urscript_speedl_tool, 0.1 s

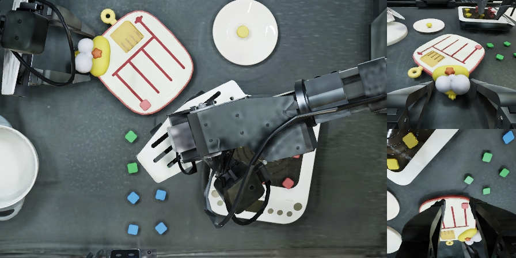R 76 805 3, -3 100 1, -79 -2 -61, 31. L -59 865 104, 87 47 -14, -14 -4 -99, 55. Camera 884, 11 99 0, 99 -11 0

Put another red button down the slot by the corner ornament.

speedl(in_tool([0.138, -0.054, -0.001, 0.04, 0.01, 0.35]), a=5) # right
rq_move(128) # right
speedl(in_tool([0.000, 0.000, 0.000, 0.00, 0.00, 0.00]), a=5) # left
rq_move(197) # left
